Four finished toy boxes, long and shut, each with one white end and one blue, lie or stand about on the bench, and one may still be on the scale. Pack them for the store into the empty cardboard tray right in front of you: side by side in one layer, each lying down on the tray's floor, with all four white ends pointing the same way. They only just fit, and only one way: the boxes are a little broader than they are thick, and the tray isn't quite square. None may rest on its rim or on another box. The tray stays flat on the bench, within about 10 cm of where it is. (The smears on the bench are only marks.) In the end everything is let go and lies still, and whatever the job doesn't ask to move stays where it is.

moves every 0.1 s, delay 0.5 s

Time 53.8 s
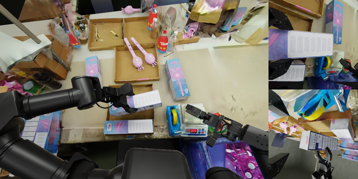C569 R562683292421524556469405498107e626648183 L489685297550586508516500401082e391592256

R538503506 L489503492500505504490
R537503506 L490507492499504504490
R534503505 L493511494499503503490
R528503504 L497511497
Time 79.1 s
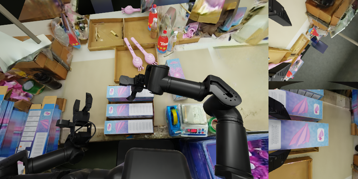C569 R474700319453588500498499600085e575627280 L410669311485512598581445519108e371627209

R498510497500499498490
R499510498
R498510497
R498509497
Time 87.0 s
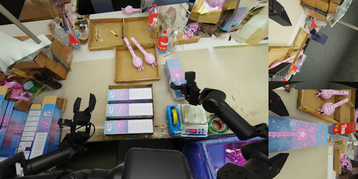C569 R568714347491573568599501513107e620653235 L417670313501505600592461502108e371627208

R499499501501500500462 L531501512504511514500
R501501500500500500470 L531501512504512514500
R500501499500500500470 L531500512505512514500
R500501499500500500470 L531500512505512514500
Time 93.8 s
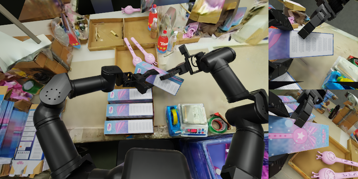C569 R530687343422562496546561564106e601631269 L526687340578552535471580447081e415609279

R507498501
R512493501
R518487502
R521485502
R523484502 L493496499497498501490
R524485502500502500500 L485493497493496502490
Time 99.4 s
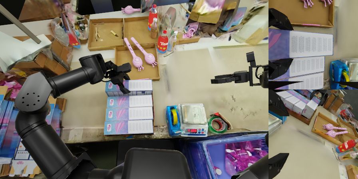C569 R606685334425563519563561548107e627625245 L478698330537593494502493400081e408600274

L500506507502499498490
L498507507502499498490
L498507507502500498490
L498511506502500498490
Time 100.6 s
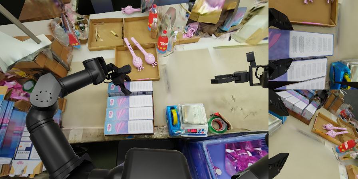C569 R606685334425563519563561548107e627625245 L480706331542590492502490401082e410607276

L498506505
L498506505
L499504505
L499502505
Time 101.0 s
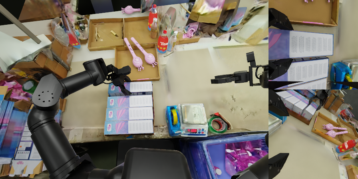C569 R606685334425563519563561548107e627625245 L479709331543590492501490400082e410609277

L499501505
L499501505
L499501505
L498501505
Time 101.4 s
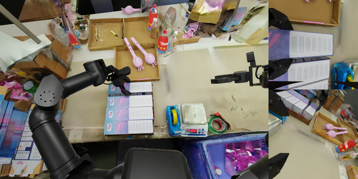C569 R606685334425563519563561548107e627625245 L479711331543590492502490401082e410610277

L499500503
L500500502
hold
hold
hold
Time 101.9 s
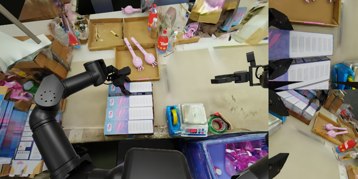C569 R606685334425563519563561548107e627625245 L479711332543590493502491400082e410610277

hold
L500500500500500499514
L500500500500500499511
L499499501500500500508
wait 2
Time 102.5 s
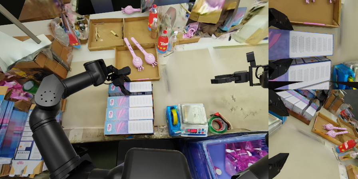C569 R606685334425563519563561548107e627625245 L479711332543590493502492400082e410610277

hold
hold
L499494500
L500488500
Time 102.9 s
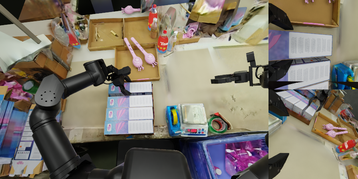C569 R606685334425563519563561548107e627625245 L479711332544590493501492400092e410610277

L501481500
L501477499
L501473500
L502472498
L502470498500500499516
L502468498500500499516
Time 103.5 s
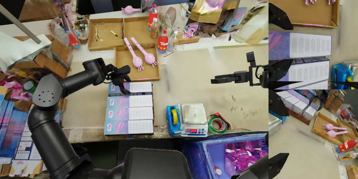C569 R606685334425563519563561548107e627625245 L479707333543590493502492400092e409608276

L502481499500500500513
L502494499500501500506
L501501497
L501501497
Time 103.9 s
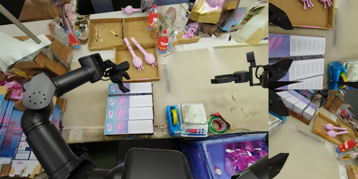C569 R606685334425563519563561548107e627625245 L478695333543590493502492400094e408602274

L501502498
L501502498
L501502498
hold
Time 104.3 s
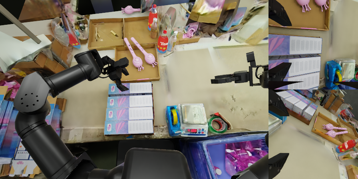C569 R606685334425563519563561548107e627625245 L479690333544590494502492400108e407599273

hold
hold
hold
hold
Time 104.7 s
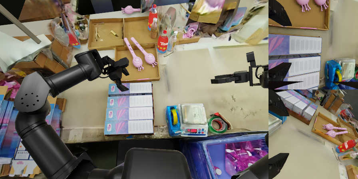C569 R606685334425563519563561548107e627625245 L479690333544590494502492400108e407599273

hold
hold
hold
hold
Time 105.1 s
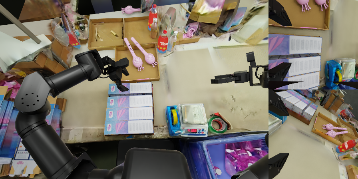C569 R606685334425563519563561548107e627625245 L479690333544590493502492400108e407599273

hold
hold
hold
hold
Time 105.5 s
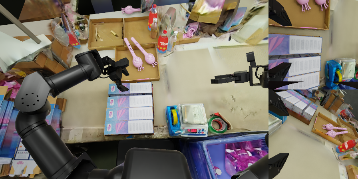C569 R606685334425563519563561548107e627625245 L479690333544590493502492400108e407600273

done
